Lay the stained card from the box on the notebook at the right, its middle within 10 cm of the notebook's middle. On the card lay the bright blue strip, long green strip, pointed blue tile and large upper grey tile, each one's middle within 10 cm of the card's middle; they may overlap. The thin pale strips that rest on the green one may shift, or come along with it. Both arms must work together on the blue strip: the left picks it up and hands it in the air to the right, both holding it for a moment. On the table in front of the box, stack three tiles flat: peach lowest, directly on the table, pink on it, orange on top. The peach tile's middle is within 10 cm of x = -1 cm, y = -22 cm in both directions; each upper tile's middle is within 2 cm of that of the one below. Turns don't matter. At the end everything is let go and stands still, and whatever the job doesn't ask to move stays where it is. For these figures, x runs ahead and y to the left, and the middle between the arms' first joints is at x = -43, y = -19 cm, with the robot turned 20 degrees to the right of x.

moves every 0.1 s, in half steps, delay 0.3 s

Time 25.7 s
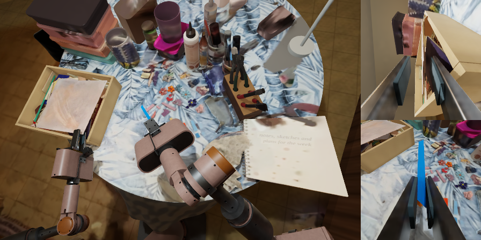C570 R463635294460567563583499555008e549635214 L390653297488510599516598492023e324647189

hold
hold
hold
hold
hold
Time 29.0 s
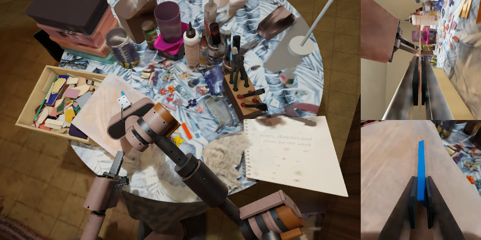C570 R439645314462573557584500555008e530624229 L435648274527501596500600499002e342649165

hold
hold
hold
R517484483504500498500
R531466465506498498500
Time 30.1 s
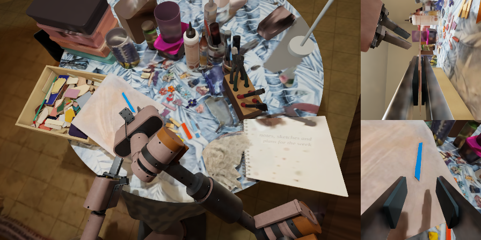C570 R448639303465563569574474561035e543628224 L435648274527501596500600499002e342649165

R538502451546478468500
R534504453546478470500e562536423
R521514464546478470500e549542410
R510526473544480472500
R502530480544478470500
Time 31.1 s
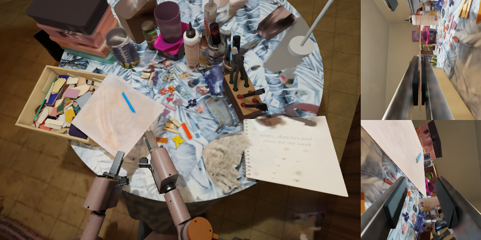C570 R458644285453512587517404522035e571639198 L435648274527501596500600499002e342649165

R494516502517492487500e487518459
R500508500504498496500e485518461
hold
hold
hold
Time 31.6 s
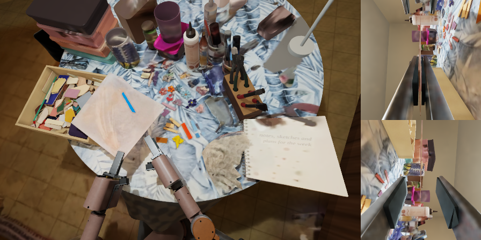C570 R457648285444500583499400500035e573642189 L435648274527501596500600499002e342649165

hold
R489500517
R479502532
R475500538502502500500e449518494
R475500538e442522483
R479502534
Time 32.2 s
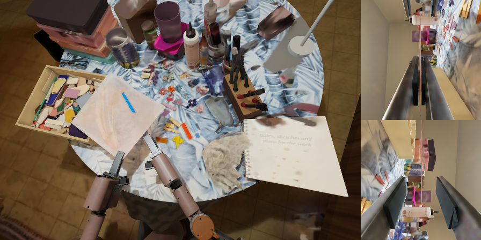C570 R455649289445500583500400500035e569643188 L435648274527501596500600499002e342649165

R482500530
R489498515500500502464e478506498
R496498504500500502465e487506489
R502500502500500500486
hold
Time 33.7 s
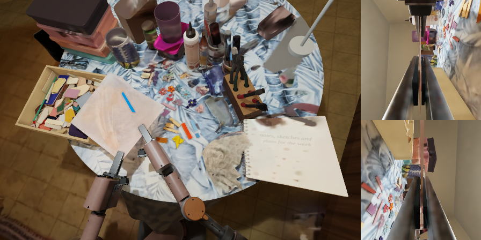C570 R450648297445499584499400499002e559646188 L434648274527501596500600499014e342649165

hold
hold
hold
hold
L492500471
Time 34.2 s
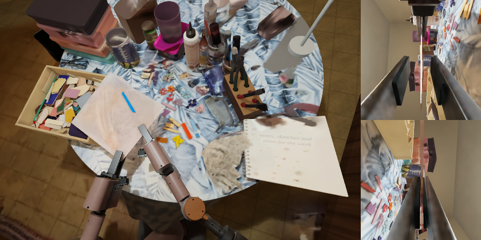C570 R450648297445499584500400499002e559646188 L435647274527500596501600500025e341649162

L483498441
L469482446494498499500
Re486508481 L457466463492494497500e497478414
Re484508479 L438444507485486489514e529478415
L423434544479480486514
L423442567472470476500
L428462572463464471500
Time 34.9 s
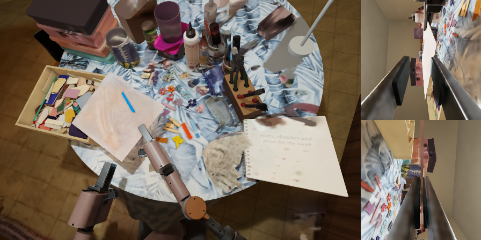C570 R450648297445499584500400499002e559646186 L426641266523506597502600494036e343646152

R519508488500504500498 L438480571461462469500e623508550
R538514477500506500498 L446490571463462469500e610512593
R548518468498506500498 L454488570466464473500
R552518470498508500498e506508423 L454490570463464471500
R552520470500508500498e497508418 L455490568466464473500e511506726
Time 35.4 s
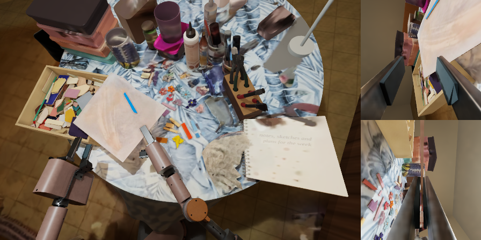C570 R453650294447499585500400499002e558647180 L407634284496535594528590468039e366645158

R554522469500508500498 L457488568466464477500e502484719
R550518470500508498498 L461494561464466479500
R548518470498508500498 L464500555466466477500
R527510482 L470508545466464475500e497448635
R510504495 L473516538464464477500e494444619
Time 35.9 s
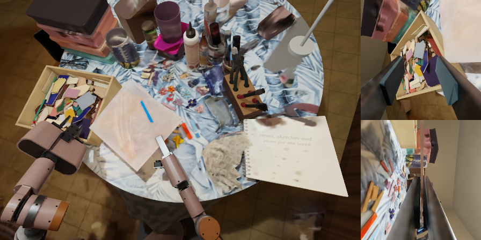C570 R466655287453500588500400500002e560649164 L395634300479567571562565456039e375643202

L479520532462466477500
Re493500493 L480526526462466475500
Re493500493 L480528522462464475500e494450571
L484528521462464477500e491450565
L482528522462466477500
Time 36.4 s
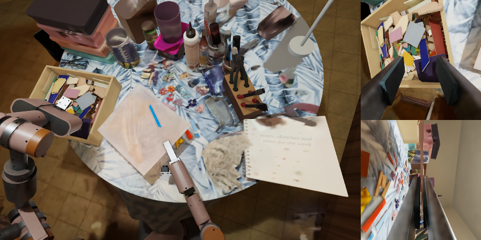C570 R470656285455500589500400500002e561648158 L389640308480591536587533465039e376630231

L482530522464466475500
L486530519466466477500e478452554
L489530517466470477500e460454553
L489538513479484488500
L492550505490490495500
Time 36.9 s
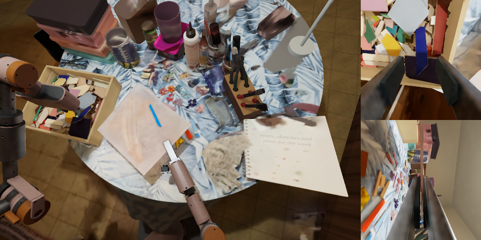C570 R470656285455500589500400500002e560648157 L387648312497600498599503490039e376619245

L498532500496496496500
L500510498e478506502
Le480504504
hold
hold
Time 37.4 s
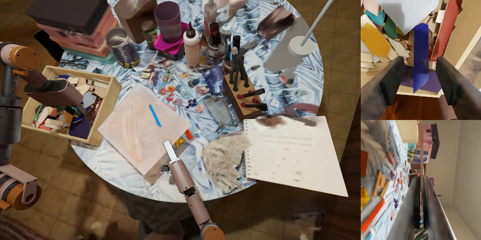C570 R470656285455500589501400500002e560648157 L386656314505599487600495500039e371615249

hold
L498514504500502504500
L499530506500506506500
L498530502e468508503
L498522500e460508505
L494518500
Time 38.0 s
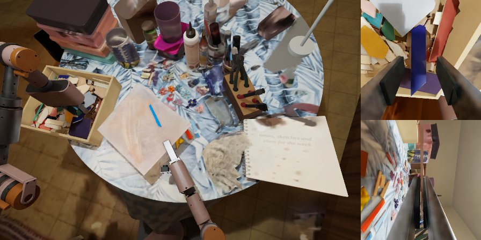C570 R470656285455500589501400500002e560648157 L385658315503599488600497497039e369616250

L498516500
L500510500
Le484500503
L498500500500500500460e484500503
L498500500500502500460
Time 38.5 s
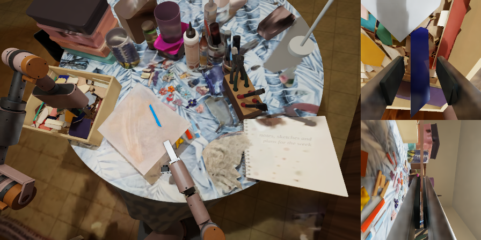C570 R470656285455500589501400500002e560648157 L385663315502599487600497497039e364617250

L500500500500500500479
L500500500500500500479
L500500500500500500479
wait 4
L501478492
L502454482502500500490
L521438484512500501490
L540430493520498500490e494504499
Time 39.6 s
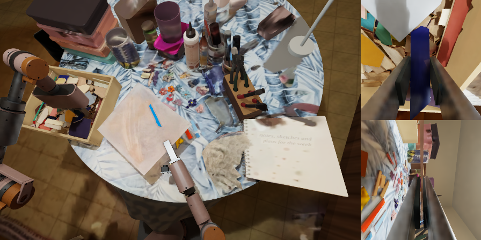C570 R470656285455500589501400500002e560648157 L385662314502599487600498497021e363617250

L576448496526498500490e502506496
L600464498528502502490
L614484495526500502490
L622496494524500500490e533502491
L622500494524500500490e524496498
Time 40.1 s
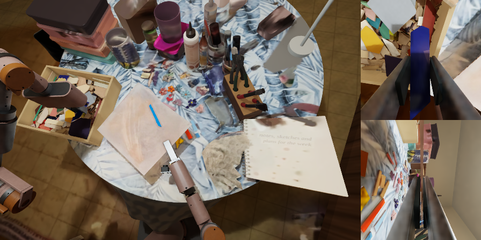C570 R470656285455500589501400500002e560648157 L397648312500600505600500500021e365618249

L618500496524502502490
L614504497522502502490
L612506493522500500490e532486501
L578518496518500501490e505490510
L546526498514504503490
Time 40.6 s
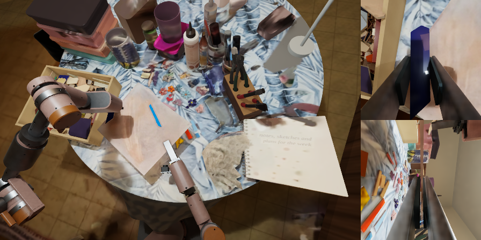C570 R470656285455500589501400500002e560648157 L428647312499596528600500502021e374618246

L520530498508500501490
L506532498e481500508
L502518500e481494514
L498504502
hold
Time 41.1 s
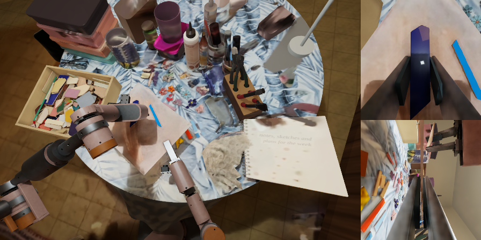C570 R470656285455500589501400500002e560648157 L442653310500593537600499502021e378618246

hold
hold
L500500500500500500514
L500500500500500500513
L500500500500500500508
hold
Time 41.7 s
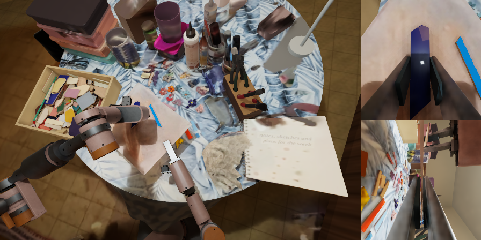C570 R470656285455500589501400500002e560648157 L441654311499593538600500502025e376617247

hold
hold
L492480503498496500500
L486460505494490499500
L455466518486478495540
L426478528479466492540e461464541
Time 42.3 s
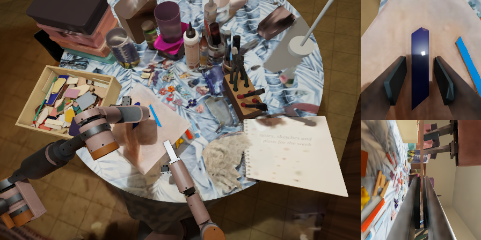C570 R470656285455500589500400500002e560648157 L441653311499593537600501503034e375616248

L405488536481470492523e434466546
L385496546486478497500
L383498544486476497500
L387498541486476495500
L387500541486478495500e430474526
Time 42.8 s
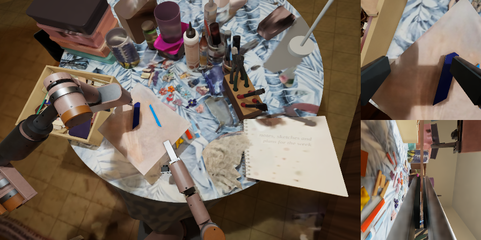C570 R470656285455500589500400500002e560648157 L422648318497597522597497526077e366610255

L385500542486478495500e428468526
L385508544486476495500
L389520541486476495500
L416546531486478497500
L442566521488480497500
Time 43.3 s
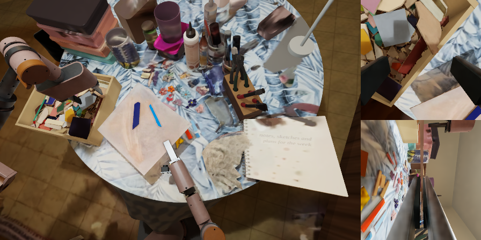C570 R470656285455500589500400500002e560648157 L393648328498600508589498545077e352605260

L469564509492490499500
L486556503496496498500
L496532500
L498510498
hold
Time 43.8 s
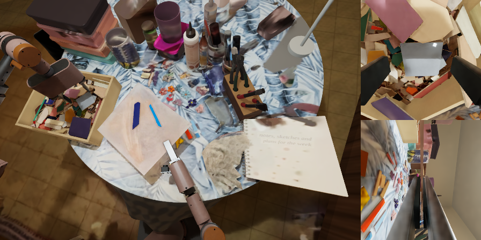C570 R470656285455500589500400500002e560648157 L378662334500600499582501557077e346603261

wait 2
L506512501502500502500
L510526501504500502500
L506526500
L502520498
L500510500
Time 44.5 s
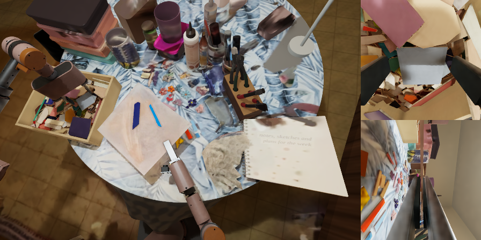C570 R470656285455500589500400500002e560648157 L379666334499600500582500557077e346605260

hold
L500500500500500500468
L500500500500500500468
L500502498500500502479
L500502498500500502479
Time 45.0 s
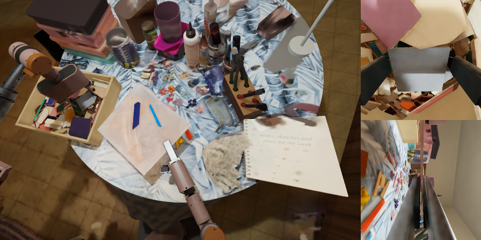C570 R470656285455500589500400500002e560648157 L379668334500600501582500557066e346606260

L500502500500500500479
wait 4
L501500494
L507498489
L507474491
L506450496
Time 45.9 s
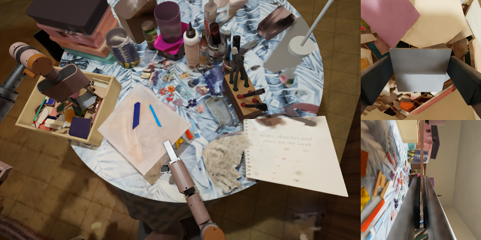C570 R470656285455500589500400500002e560648157 L380668334499600502582500557066e346606260

L529428486502504500490
L550412474
L579426459500506498490
L598446448500508498490
L611474439500508500490
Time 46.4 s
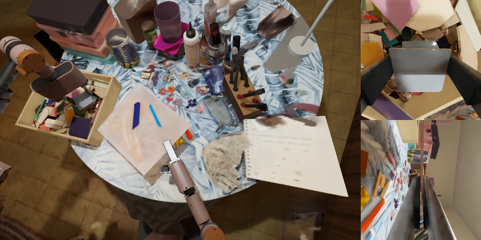C570 R470656285455500589500400500002e560648157 L385655329499600501582501557066e349606260

L615492434500508500490
L617498432500506500490e548504492
L615500432500506500490e546498494
L611502435500508500490
L615498434502508498490
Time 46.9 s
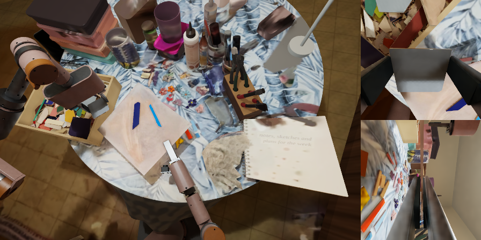C570 R470656285455500589500400500002e560648157 L413648314499600500585501553066e364606258

L615498432500508498490
L613500434500506500490e556474497
L586510451500506500490e533472507
L555520467500508502490
L529528482
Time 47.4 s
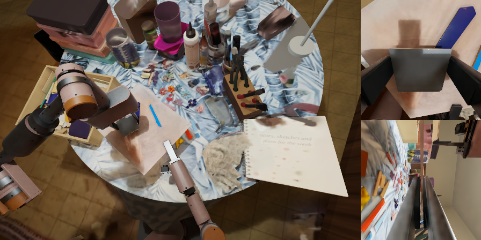C570 R470656285455500589500400500002e560648157 L442649296499600500587500549066e377606255

L510530495
L504516500
L502504498
L500500500
hold
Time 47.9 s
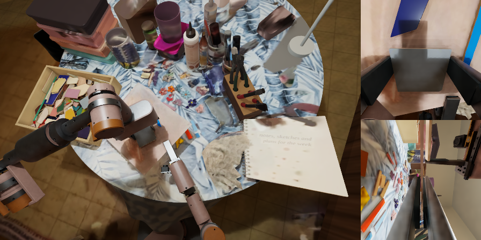C570 R470656285455500589500400500002e560648157 L450654292499600500589501546066e382603256

L500500500500500498514
L500500500500500498509
hold
hold
hold
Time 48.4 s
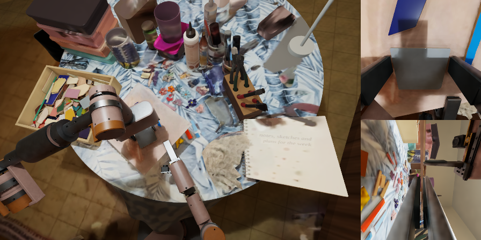C570 R470656285455500589500400500002e560648157 L450654292499600500589500546075e381603256

hold
L492478503500508502500
L482456505498514502500
L443464519496522504460
L406482530494528504460
L385494538496518504466
L377498538498510502485
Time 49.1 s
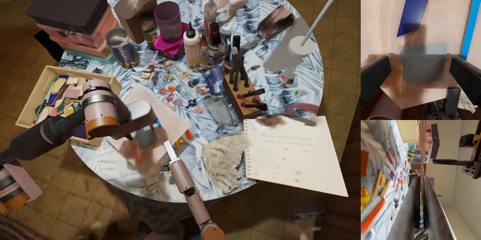C570 R470656285455500589500400500002e560648157 L446648293498600499594502535053e377601258

L377500536498510502500
L377500536498510502500
L377500538498510502500
L375500538498508502500
L375500536498508502500
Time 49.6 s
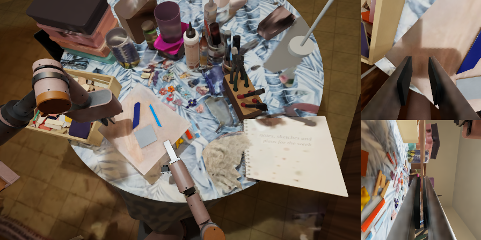C570 R470656285455500589500400500002e560648157 L415647302496600497598505520020e355601262

L375500536498508502500
L375500536498508502500
L377500536498510502500
L375500536498508502500
L377498536498508502500e439488487
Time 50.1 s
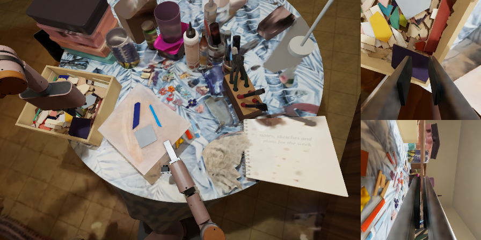C570 R470656285455500589500400500002e560648157 L383648312494600495599507509020e333600262

L377498536498508502500e447486486
L377500536498508502500
L377508536498510502500
L378516534498510502500
L406546524496512504500
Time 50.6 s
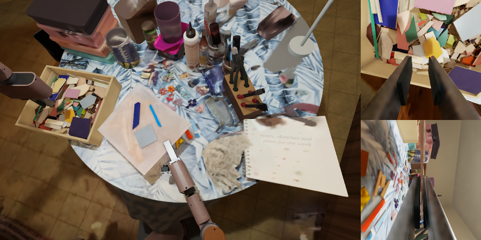C570 R470656285455500589500400500002e560648157 L352648321492599494600508497020e317595259

L431570518496514504500
L456570508498508502500
L482562499
L494534499
L498510498
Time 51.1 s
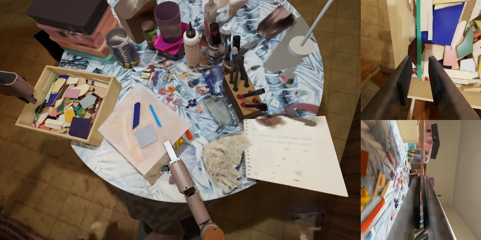C570 R470656285455500589500400500002e560648157 L329660328489599493599510486020e309593257

hold
hold
L502512504500500502500
L504526506498498502500
L504526502
L502520500
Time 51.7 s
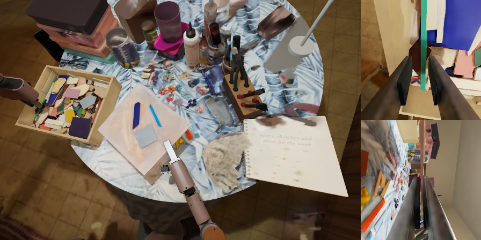C570 R470656285455500589500400500002e560648157 L328665328488599493599511487020e309595256

L500514500
L500514498
L500508500
hold
L500500500500500502480
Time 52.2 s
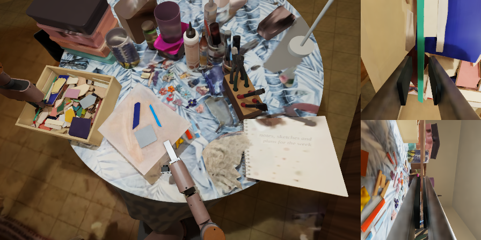C570 R470656285455500589500400500002e560648157 L329670328488599492599511487020e311596256

L500502498500500502480
L500502500500500500493
L500500500500500500493
L500500500500500500493
hold
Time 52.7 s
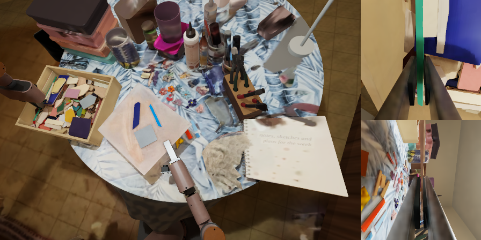C570 R470656285455500589500400500002e560648157 L329671328487599492598512487007e312596256

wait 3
L500488500
L498478500
L500470500
L500464500
L504450500500498500493
L504438498502496500493
L525428490504484500493
L545422482506472500493
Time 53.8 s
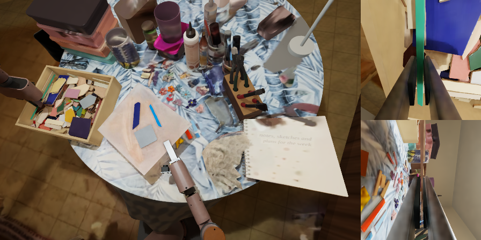C570 R470656285455500589500400500002e560648157 L330663328487599492598511487007e311594257

L580448469506478500493
L607476457504486500493
L620492450502490500493e556546501
L622498450502492500493e566548503
L624502450502492498493
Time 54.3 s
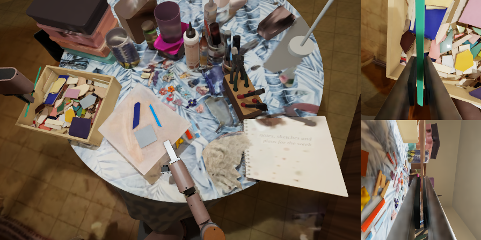C570 R470656285455500589500400500002e560648157 L344648322489599494599512508007e314594258

L620502450502490500493
L620500448502490500493
L622500448502492500493
L622500448502492500493
L620500448502492500493
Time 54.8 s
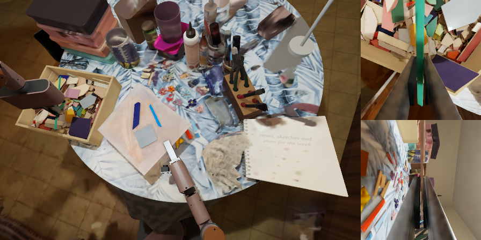C570 R470656285455500589500400500002e560648157 L375647309489599495597512520007e331604259

L622500448502492500493e599522490
L622500448502490500493e599516488
L622500448502490500493
L620500448502492500493
L618500448502490500493
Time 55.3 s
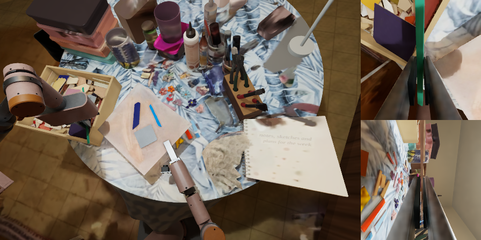C570 R470656285455500589500400500002e560648157 L407647295489599496594512531007e354609257

L616500450502488500493
L589512461502486500493e559488491
L562522473504484500493e534492493
L529526486502492500493
L510528495500498500493
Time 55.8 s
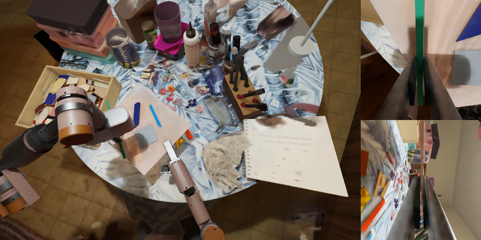C570 R470656285455500589500400500002e560648157 L437648282490599496590511542007e375609253

L502520498
L500506498
hold
hold
L500500500500500500514
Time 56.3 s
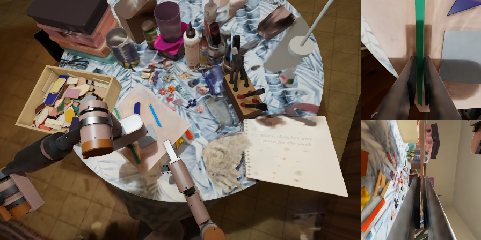C570 R470656285455500589500400500002e560648157 L439654281489599497588511547007e379610252

L500500500500500500513
L500500500500500500506
hold
hold
hold
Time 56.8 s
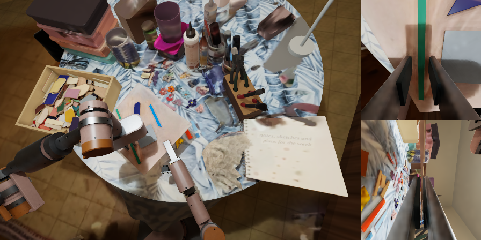C570 R470656285455500589500400500002e560648157 L439654281489599497588511547020e379610252

L494480504500492500500
L489460509500486498500
R522500472500506500498 L466466529500472494533
R546498446502514498498 L447480544499458492533e448494522
R564500424502520498498 L429490558500466494513e428488530
R571500412500522498499 L413496569500478496500
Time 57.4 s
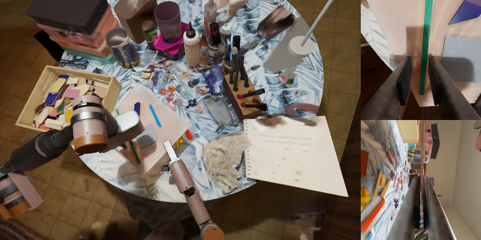C570 R472655283456499590501400500002e561647153 L438648283492600495582509556040e375609254

R573500408500522498499 L410498572500480496500
R572500406500522500499 L412500572500480496500
R575500408500522498499 L412500572500480498500e430478522
R573500408498522498498 L409500570500480498500e431474520
R577500411500522498499 L408498572500480496500
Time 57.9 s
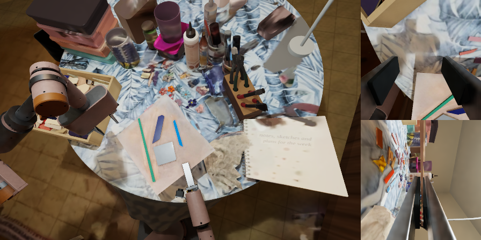C570 R491655261476499597501400499002e567641132 L416647300497600493566507575053e360606259

R581502415500522500499 L411500570498480496500
R590504426498524498498 L411500570500480498500
R597506436498524498498 L411498570500480496500
R604508453500524498498 L411498570500480496500
R608510469500522498498 L412498572500478498500
